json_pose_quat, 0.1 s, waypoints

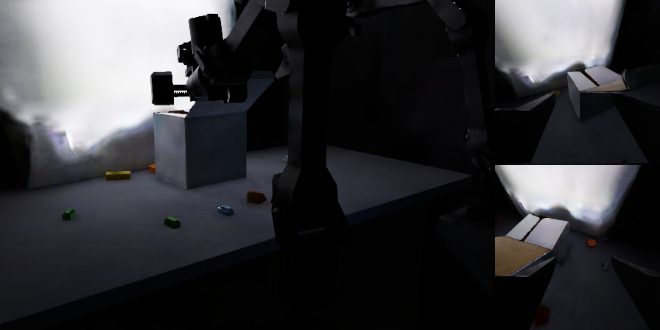R 507 -185 258, 72 26 -65, 33 -94 -1, 86. L 468 126 226, 90 -35 -27, -36 -93 0, 85. Camera -427 708 330, 75 -62 -23, -63 -77 0
{"right": {"position": [0.507, -0.185, 0.258], "rotation": [0.073, -0.896, -0.150, -0.412], "gripper": 0.086}, "left": {"position": [0.468, 0.126, 0.226], "rotation": [0.109, 0.784, -0.147, 0.593], "gripper": 0.085}}

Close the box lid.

{"right": {"position": [0.507, -0.185, 0.259], "rotation": [0.075, -0.895, -0.155, -0.411]}, "left": {"position": [0.481, 0.126, 0.236], "rotation": [0.111, 0.780, -0.147, 0.598], "gripper": 0.086}}
